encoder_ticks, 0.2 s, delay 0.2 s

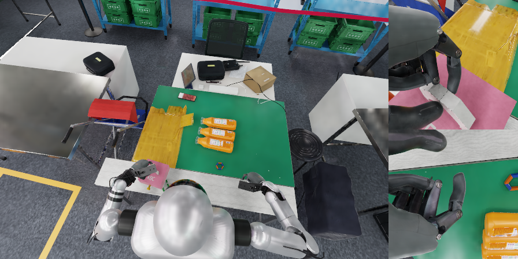R joints 4 -58 13 -111 9 20 1, 315 -328 173, 7 47 -88, 91 32 25, 29, tips 18 103 119, 9 131 139, -4 97 79, -24 102 82, -45 98 76. L joints 3 24 2 -125 -10 -41 24, 327 240 212, 16 -56 -81, -92 21 -33, 15, tips 6 -110 110, -3 -125 139, -11 -95 78, -31 -98 78, -52 -94 71. Camera -85 -23 1341, 54 2 -84, 8 -100 3
2099,1390,2195,782,2156,2281,2055,29,18,103,119,9,131,139,-4,97,79,-24,102,82,-45,98,76,2088,2323,2069,626,1931,1583,2325,15,6,-110,110,-3,-125,139,-11,-95,78,-31,-98,78,-52,-94,71

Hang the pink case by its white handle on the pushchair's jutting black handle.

2099,1390,2195,782,2156,2281,2055,32,18,103,118,9,130,139,-4,97,79,-24,102,82,-45,98,76,2173,2429,2269,626,2062,1543,2280,0,5,-109,110,-3,-125,139,-11,-95,78,-31,-98,78,-52,-94,71
